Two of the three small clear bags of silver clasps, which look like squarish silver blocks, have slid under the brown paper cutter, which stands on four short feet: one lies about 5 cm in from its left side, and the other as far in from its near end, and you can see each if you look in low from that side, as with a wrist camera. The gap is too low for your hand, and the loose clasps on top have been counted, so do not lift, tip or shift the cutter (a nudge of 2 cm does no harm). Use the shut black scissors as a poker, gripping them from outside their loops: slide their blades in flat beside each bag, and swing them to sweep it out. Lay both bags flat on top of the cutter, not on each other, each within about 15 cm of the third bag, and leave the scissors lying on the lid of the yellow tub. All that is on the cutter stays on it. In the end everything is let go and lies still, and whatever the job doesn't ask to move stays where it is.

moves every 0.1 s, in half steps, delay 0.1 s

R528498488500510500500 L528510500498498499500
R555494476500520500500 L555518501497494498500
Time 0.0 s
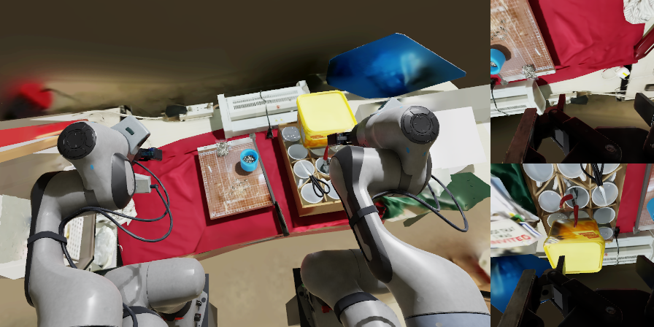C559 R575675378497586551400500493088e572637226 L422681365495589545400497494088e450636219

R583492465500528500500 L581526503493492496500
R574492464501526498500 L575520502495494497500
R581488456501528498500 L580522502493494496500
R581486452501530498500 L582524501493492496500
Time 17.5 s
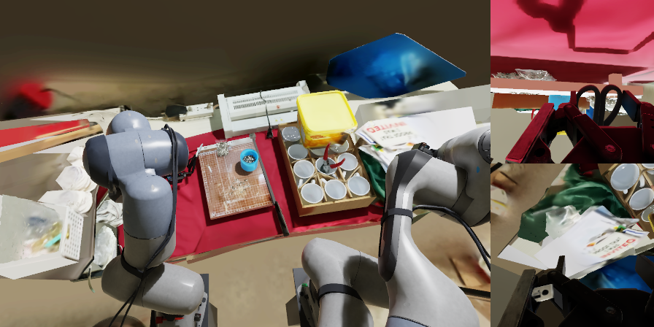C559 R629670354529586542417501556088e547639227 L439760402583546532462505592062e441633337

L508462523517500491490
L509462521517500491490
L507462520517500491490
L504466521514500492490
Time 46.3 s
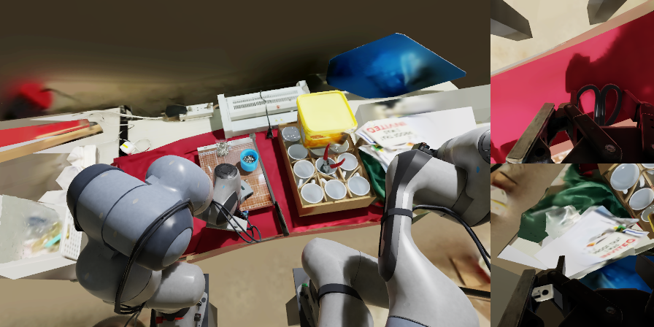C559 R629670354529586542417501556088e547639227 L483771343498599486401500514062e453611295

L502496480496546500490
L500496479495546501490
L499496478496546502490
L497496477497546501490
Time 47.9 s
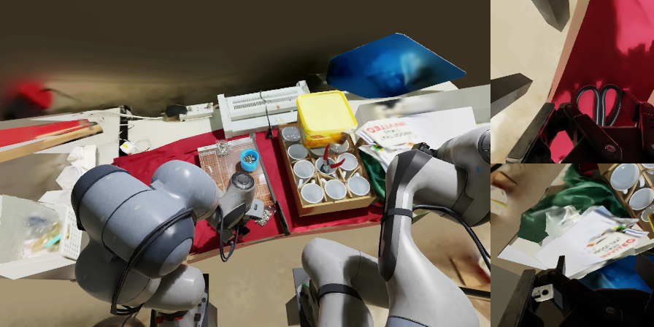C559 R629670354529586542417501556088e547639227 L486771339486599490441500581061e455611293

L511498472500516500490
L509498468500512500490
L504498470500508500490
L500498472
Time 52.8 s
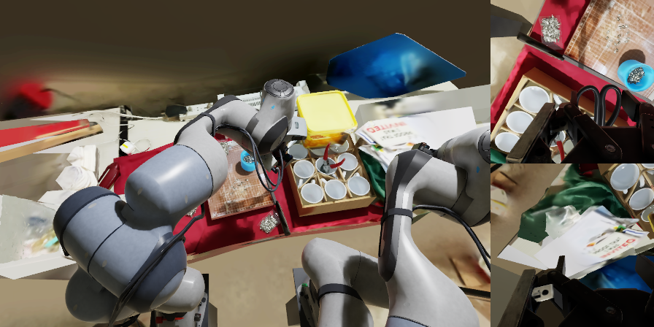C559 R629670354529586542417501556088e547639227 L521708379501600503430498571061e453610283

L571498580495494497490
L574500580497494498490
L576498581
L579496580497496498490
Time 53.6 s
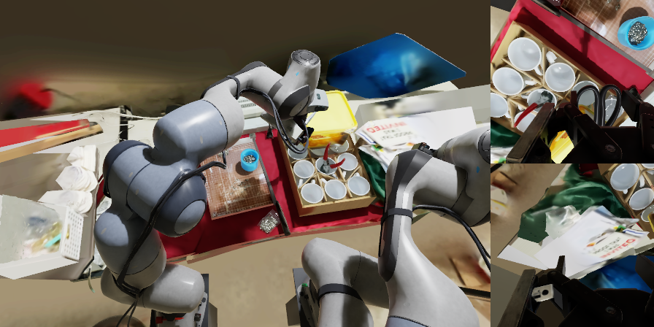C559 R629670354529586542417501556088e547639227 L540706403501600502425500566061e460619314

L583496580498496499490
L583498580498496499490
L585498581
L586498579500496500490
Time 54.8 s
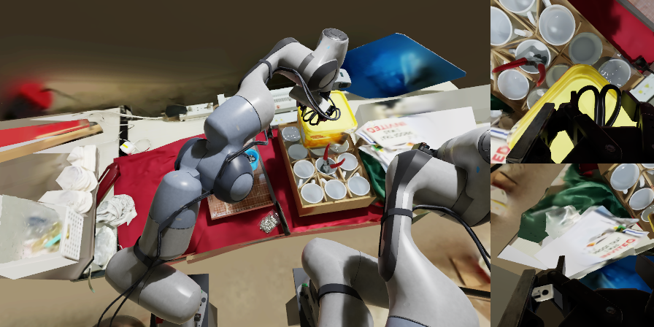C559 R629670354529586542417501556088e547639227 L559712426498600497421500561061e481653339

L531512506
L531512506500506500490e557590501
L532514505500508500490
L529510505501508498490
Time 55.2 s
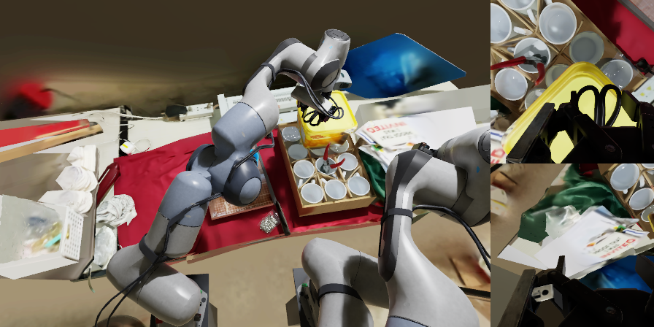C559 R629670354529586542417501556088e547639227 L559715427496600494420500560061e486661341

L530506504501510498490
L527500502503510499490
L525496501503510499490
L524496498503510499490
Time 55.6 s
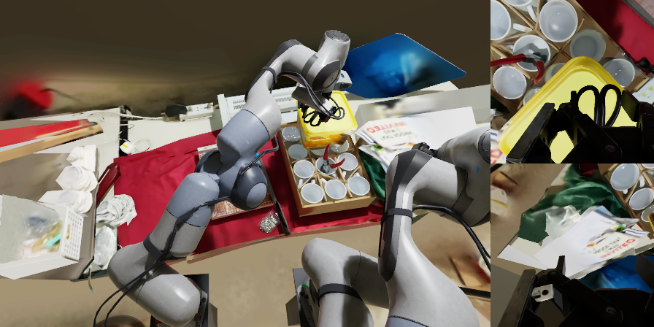C559 R629670354529586542417501556088e547639227 L560716428496600494419500559061e490668341

L524496495501512498490
L523498492501510498490
L520498493498506499490
L514498496
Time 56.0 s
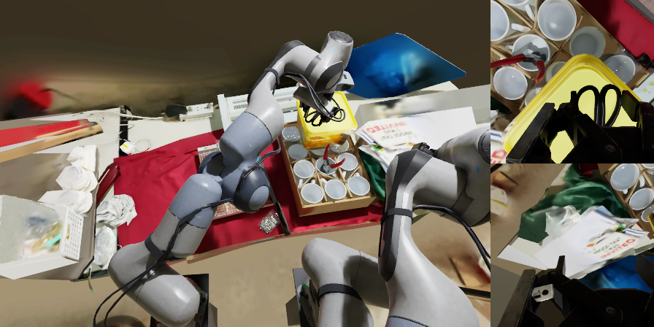C559 R629670354529586542417501556088e547639227 L562716428495600496422499562061e491670341

L507498500
hold
L498498503
L498498503
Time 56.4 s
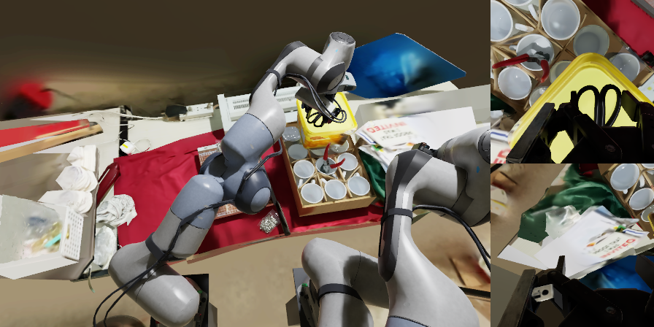C559 R629670354529586542417501556088e547639227 L563716427496600496423500563061e492670340

L498498503
L498498503
hold
hold
hold
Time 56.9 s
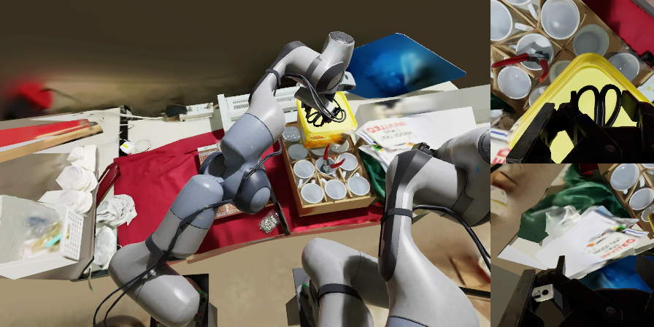C559 R629670354529586542417501556088e547639227 L563716428497600496422500563061e492670340

hold
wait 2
L501500498500500500515
L501500498500500500515
L501500498500500500515
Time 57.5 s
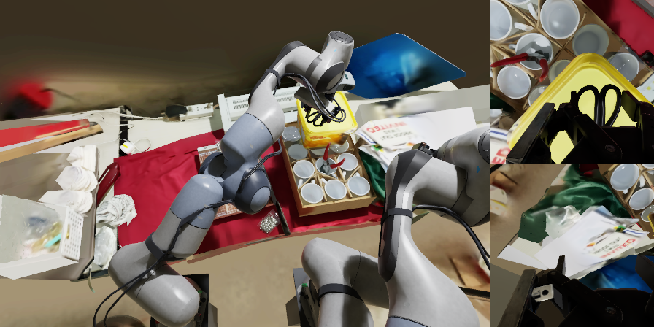C559 R629670354529586542417501556088e547639227 L563716428497600496422500563064e492670340

L499500497500500500511
hold
hold
hold
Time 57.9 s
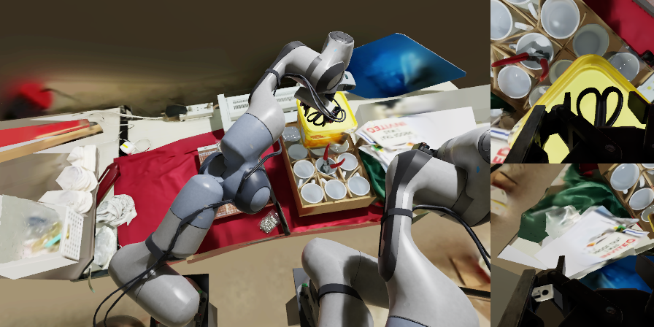C559 R629670354529586542417501556088e547639227 L563716428497600496422500563075e492670340

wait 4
L497478501503500499500
L490458490506500497500
L481418480512500491500e402312469
L465422457514502492490e370264449
L452440435513502489490e340224429
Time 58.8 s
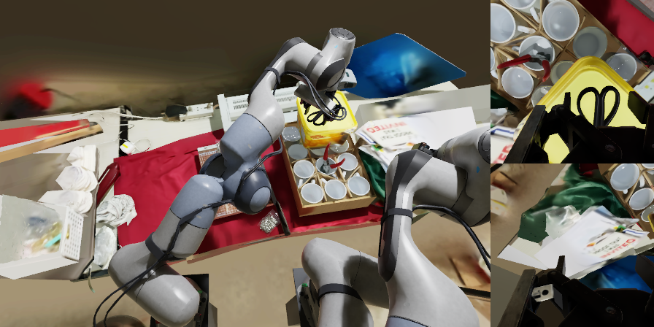C559 R629670354529586542417501556088e547639227 L563710426497600497424499565075e493670339

L438472432510498487490e313206427
L416508422508496486500e278180421
L398530409508498486500e248158408
L396532412509498489500e244154412
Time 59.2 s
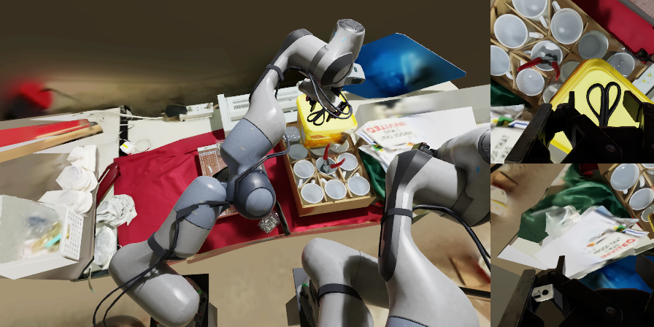C559 R629670354529586542417501556088e547639227 L564702422497600499426499567065e499671334

L385524388512500486500e225126388
L386506389513500485500e220114390
L385486390514500483500e213102393
L384474389514502483500e207092396
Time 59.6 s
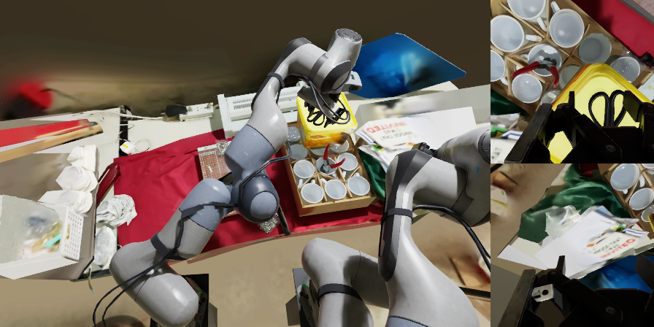C559 R629670354529586542417501556088e547639227 L564709422496600497425499567065e501675333

L386478389513502485500e203086398
L390488386512504486500e202086400
L396496380511506488500e201086402
L398502377513506489500e201086402
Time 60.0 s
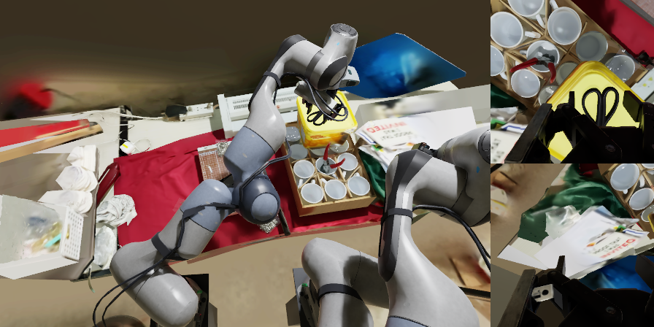C559 R629670354529586542417501556088e547639227 L563706423498600498424500565065e502676333

L398504377510506490500e201088402
L397504378510506490500e201088402
L396504380510506490500e201088402
L394504379510506490500e200088404
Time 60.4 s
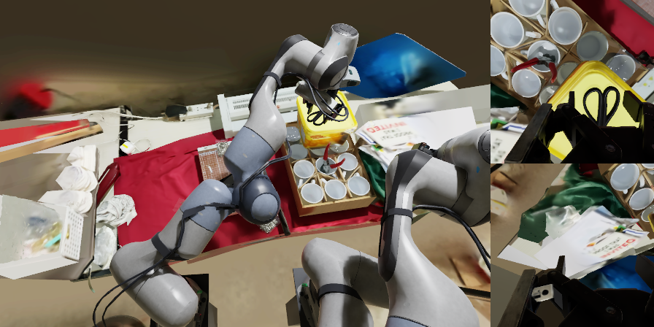C559 R629670354529586542417501556088e547639227 L563706423498600498425500566065e502675333

L393504381511504488500e200090404
L391506384511504488500e200092404
L500500500500500500500
L500500500
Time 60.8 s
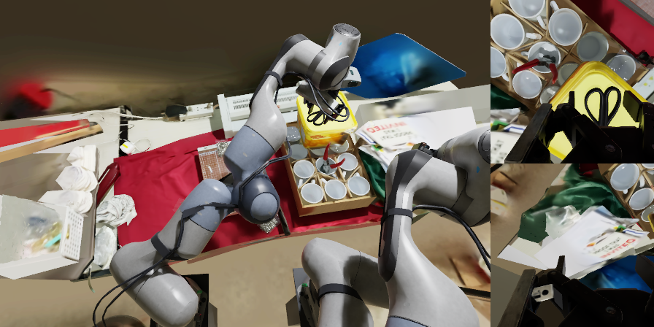C559 R629670354529586542417501556088e547639227 L563705423497600498425499566065e502675333

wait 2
L505498499e500498500
L512490500501502498500e495490501
L522478501505506496500e487478506
L533466503507508492500e477462512
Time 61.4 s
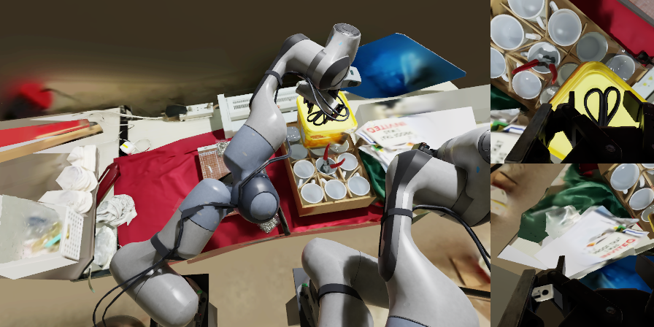C559 R629670354529586542417501556088e547639227 L563705422497600498426499567065e501674333

L544454504508512491500e466446515
L547448502509514489500e451430520
L546448496508516491500e438416524
L540450491508514491500e428408521
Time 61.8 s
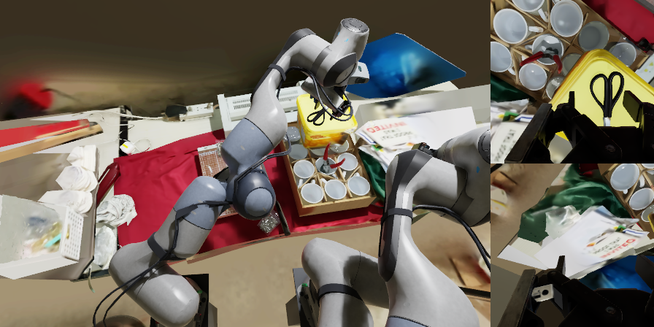C559 R629670354529586542417501556088e547639227 L568699423500600503430497571065e498668334

L541456484507512488500e417402519
L522468485508508491500e410394513
L494486483506504497500e404386502
L471500479e402384490
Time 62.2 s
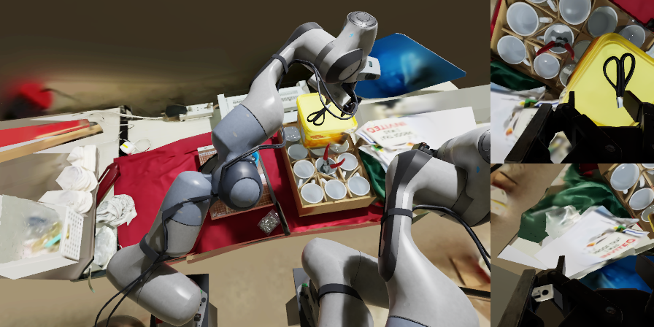C559 R629670354529586542417501556088e547639227 L576692421507600507436499576065e489656336

L457512471e405388480
L451522465498492499500e410396471
L448528463499490497500e418402462
L443532463498486496500e424410456
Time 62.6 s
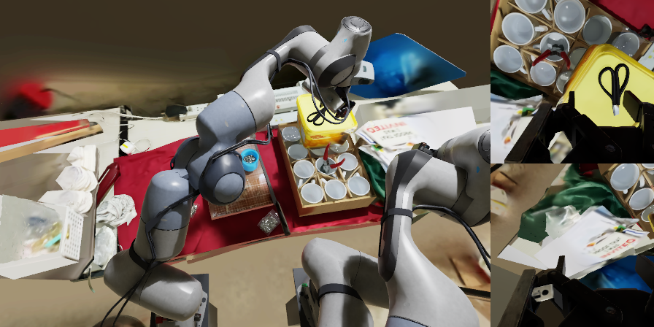C559 R629670354529586542417501556088e547639227 L570694418505600508436498577065e477643335

L439532465498486496500e433420452
L443528467499484495500e445430452
L453520473500484493500e455442453
L467512477500486493500e466454459
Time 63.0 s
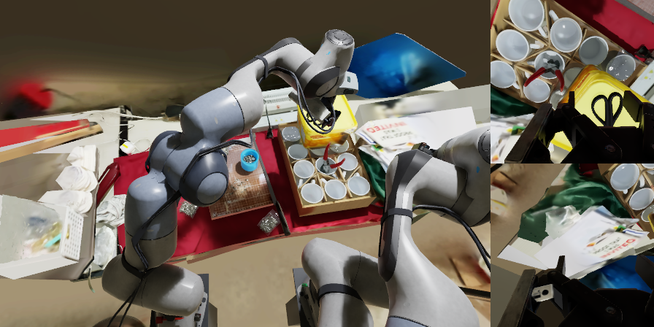C559 R629670354529586542417501556088e547639227 L559701414503600506432498573065e468633330

L484500484501490491500e479468469
L504488489502492489500e490480478
L519480495502496489500
L528476500502496489500
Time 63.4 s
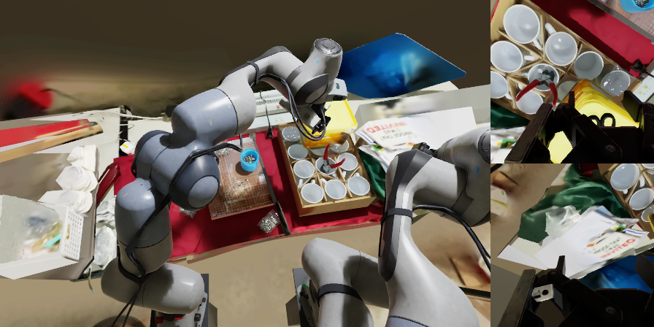C559 R629670354529586542417501556088e547639227 L552705412501600505429497571065e464628326

L531474502503496488500
L533476503503496488500
L533476503503498488500
L527478502501498491500
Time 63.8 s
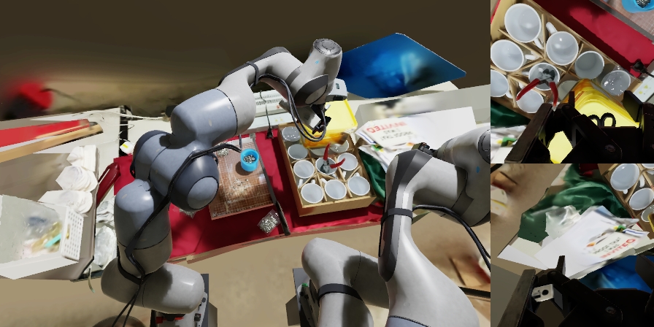C559 R629670354529586542417501556088e547639227 L553704412503600506429498570065e464627326

L518484501501498494500
L512490503
L510496503
L505500503
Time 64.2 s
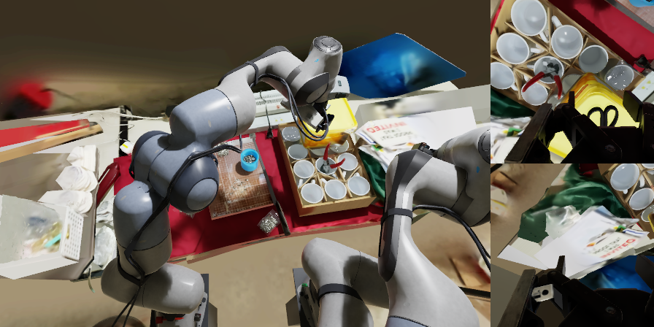C559 R629670354529586542417501556088e547639227 L555702411506600507428500569065e464627325

L502502504
L502500504
L502500504
L503502502
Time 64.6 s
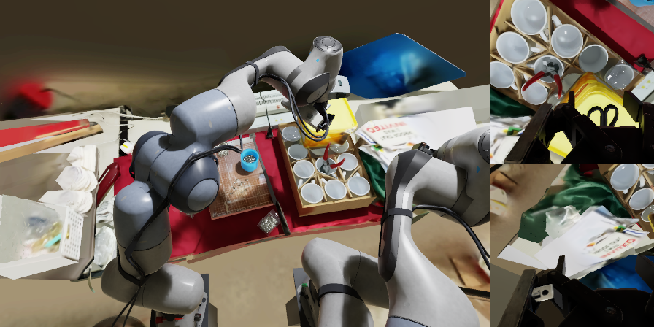C559 R629670354529586542417501556088e547639227 L555702412506600507428500569065e464627325

L503502502
L503504499
L502504501
L502504501
L502504501
L502504501
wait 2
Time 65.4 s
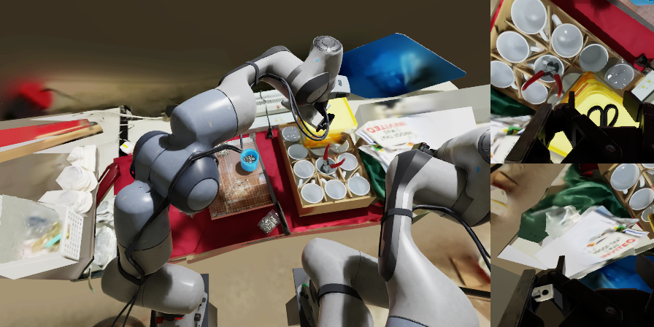C559 R629670354529586542417501556088e547639227 L555702412506600507428500569065e464627325

hold
hold
L484508475499502502500
L465518452499504502500
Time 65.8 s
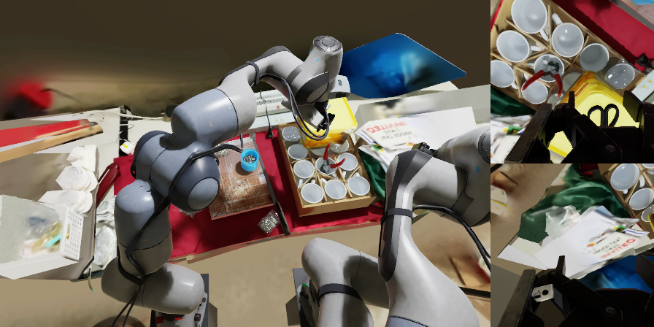C559 R629670354529586542417501556088e547639227 L556702412506600506428500569065e464627325

L451526433500506500500
L434532418502508501500
L419532412505508503500
L409530409507508504500
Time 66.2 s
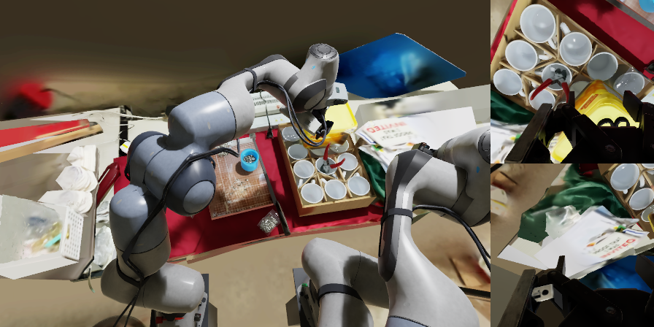C559 R629670354529586542417501556088e547639227 L554706405508600503429504570065e462624322

L409536409509508505500
L409542409509508505500
L414548413510506503500
L417554415510506503500
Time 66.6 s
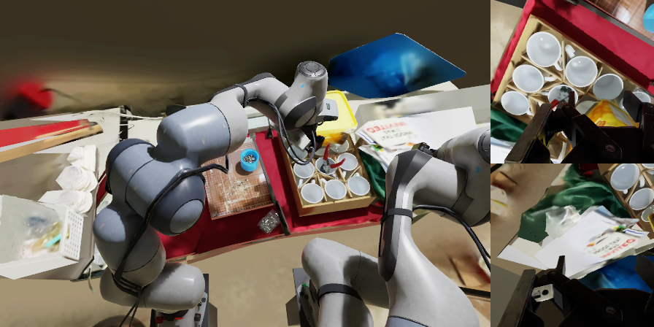C559 R629670354529586542417501556088e547639227 L547711393509600502431505573065e458617310

L418558418512506503500
L421556425512506503500
L423558426512506503500
L422560427512504503500
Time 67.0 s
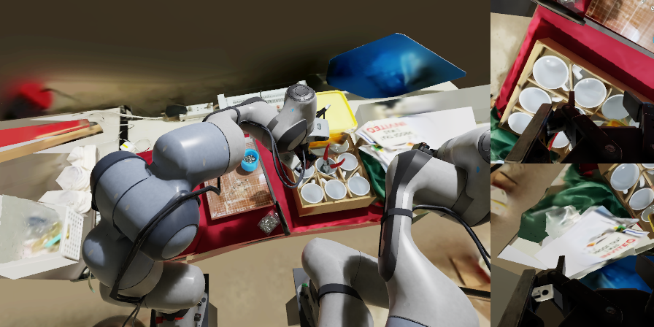C559 R629670354529586542417501556088e547639227 L542719382510599502434505575065e457613300

L423560430512504503500
L423562430512504503500
L423564430512506503500
L424562431512506503500
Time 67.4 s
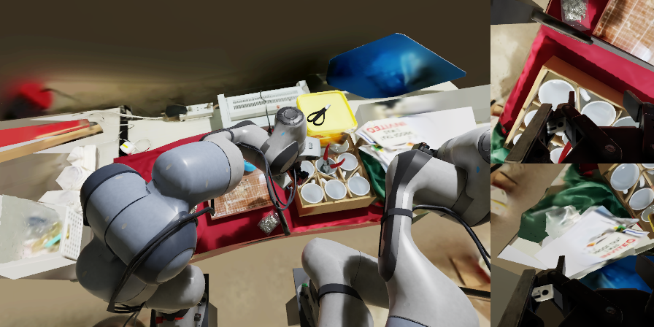C559 R629670354529586542417501556088e547639227 L537728372512599503435505576065e457611291

L425562429513506501500
L424560428513506501500
L424558431515506502500
L421558434514504504500
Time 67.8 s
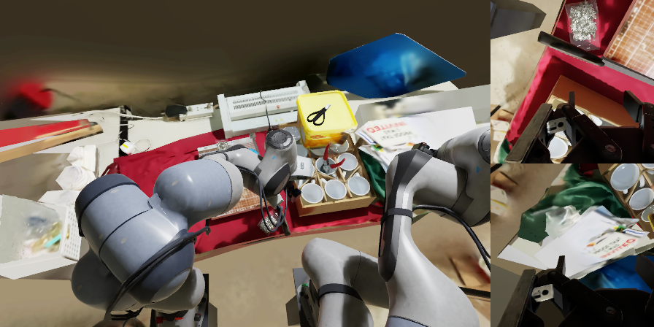C559 R629670354529586542417501556088e547639227 L533738361514599503438506578065e457610285

L420558435515504502500
L422556439515504502500
L425562445515504502500
L427566454514504504500
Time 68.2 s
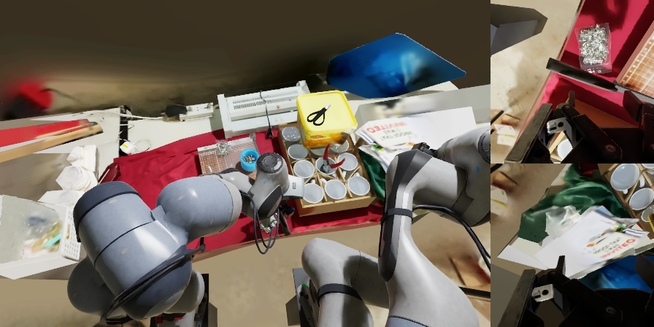C559 R629670354529586542417501556088e547639227 L528747351515599505439506579065e457610281

L433566464512504503500
L444566477510504503500
L457564487508504502500
L466560494505502503500
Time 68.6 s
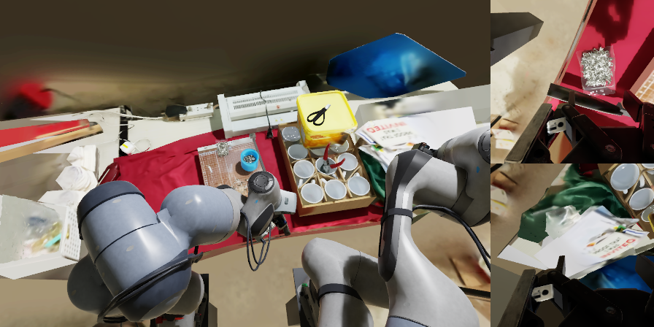C559 R629670354529586542417501556088e547639227 L523755345515599508440502580065e457610282

L469554501
L471548502
L474540501
L476536498
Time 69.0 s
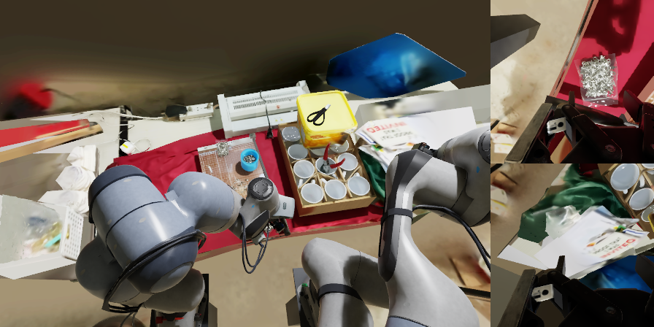C559 R629670354529586542417501556088e547639227 L522761345514599509441501581065e458611291

L477532496
L477530496
L480526495
L484520491
